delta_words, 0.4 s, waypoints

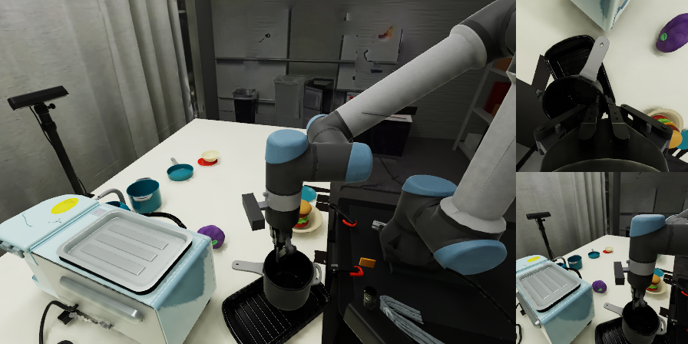R 54 487 441, 1 100 0, -27 0 96, 10. Camera 608, 0 51 86, 100 0 0

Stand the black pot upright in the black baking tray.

R down 29 near 1 tipaway 0 close 10
